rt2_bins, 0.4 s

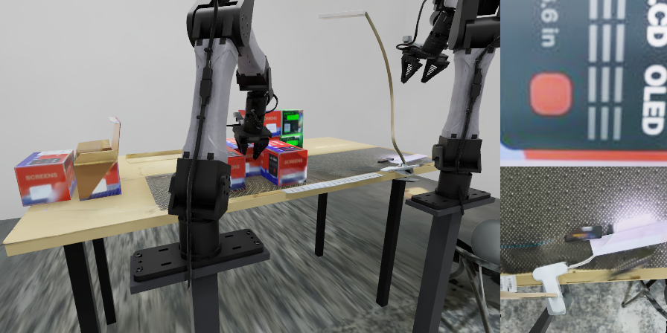R 276 -484 302, 46 -1 -89, -1 -100 0, 94. L 358 80 72, 32 2 -95, -1 -100 -2, 41. Camera -389 383 254, 89 -37 -26, -38 -92 0

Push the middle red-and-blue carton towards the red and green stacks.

0 128 128 128 128 128 128 0 123 134 128 139 131 129 147
